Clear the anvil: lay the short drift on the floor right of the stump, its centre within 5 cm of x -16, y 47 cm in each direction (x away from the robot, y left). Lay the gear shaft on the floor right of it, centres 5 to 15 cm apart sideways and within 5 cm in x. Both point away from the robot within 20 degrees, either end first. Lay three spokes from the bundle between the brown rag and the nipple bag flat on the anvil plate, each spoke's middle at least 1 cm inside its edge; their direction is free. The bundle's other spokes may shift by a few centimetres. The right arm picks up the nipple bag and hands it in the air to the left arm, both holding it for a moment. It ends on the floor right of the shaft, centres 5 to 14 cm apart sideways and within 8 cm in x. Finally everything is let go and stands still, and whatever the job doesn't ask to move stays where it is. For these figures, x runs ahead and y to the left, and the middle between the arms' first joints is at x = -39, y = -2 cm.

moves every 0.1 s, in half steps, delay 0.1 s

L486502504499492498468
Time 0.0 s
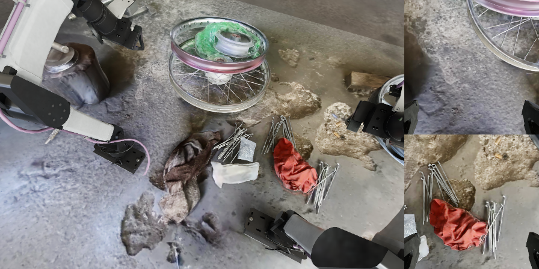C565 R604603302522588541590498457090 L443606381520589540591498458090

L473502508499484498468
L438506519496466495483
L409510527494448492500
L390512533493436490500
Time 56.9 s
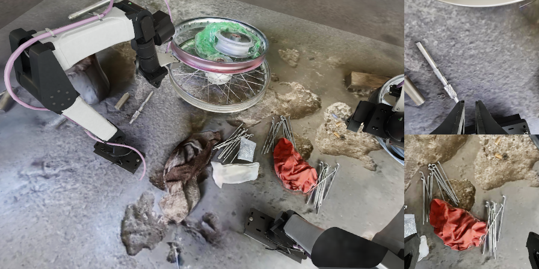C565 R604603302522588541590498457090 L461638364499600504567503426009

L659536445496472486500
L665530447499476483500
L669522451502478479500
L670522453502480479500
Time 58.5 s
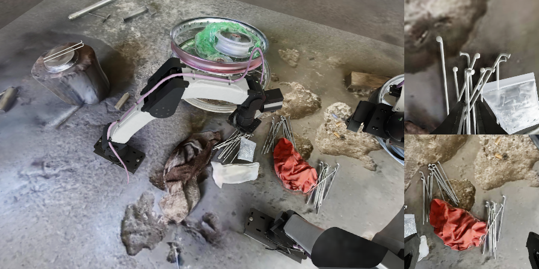C565 R604603302522588541590498457090 L539672335507600501576495435009

L501504493
L499498494
L498496496
L498496496
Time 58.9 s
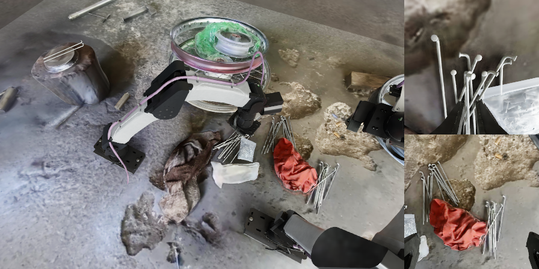C565 R604603302522588541590498457090 L539674335505600501576497436009

L498496496
L498496496
L498496496
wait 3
L497504503
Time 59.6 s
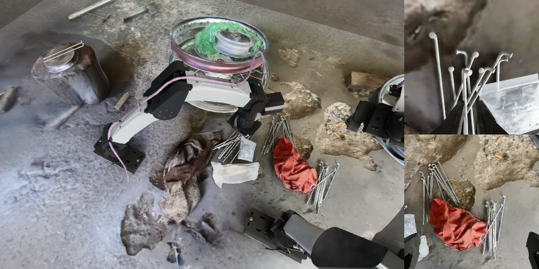C565 R604603302522588541590498457090 L540673334505600501576497436009

L499504503
L499504503
L501504502
L501504502
L501504502
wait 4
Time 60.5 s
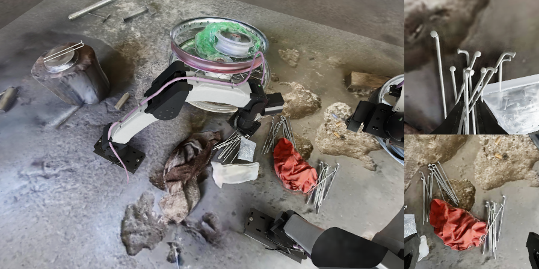C565 R604603302522588541590498457090 L539674334504600501576498436009

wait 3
L500504500
L498510501499500503500
L498512501
L496516500
L493516499500500504500
L493514499
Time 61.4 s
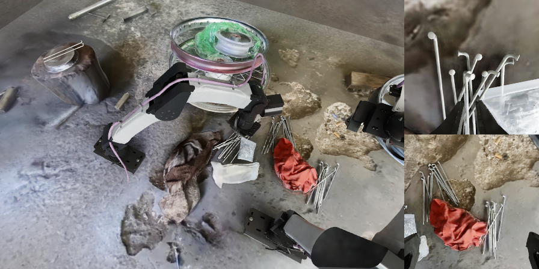C565 R604603302522588541590498457090 L539676334503600501576498436009

L491520500498500505500
L490524498499500507500
L490524498499500507500
L490522498499500507500
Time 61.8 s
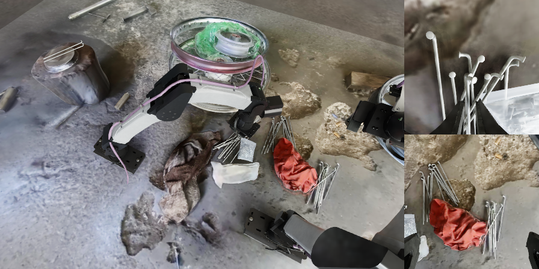C565 R604603302522588541590498457090 L538678334501600501577500436009

L491516500
L491516500
L490522498499500507500
L488528499499500507500
L486530498500500509500
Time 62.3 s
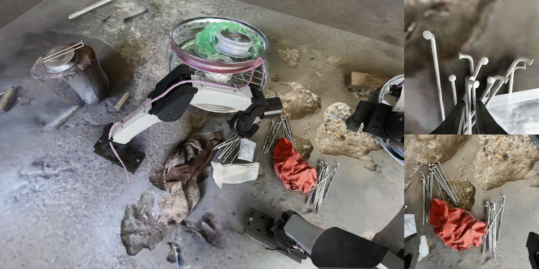C565 R604603302522588541590498457090 L538679334500600501577500436009

L500500500500500500500
hold
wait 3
L500502500500500500495
L500502500500500500495
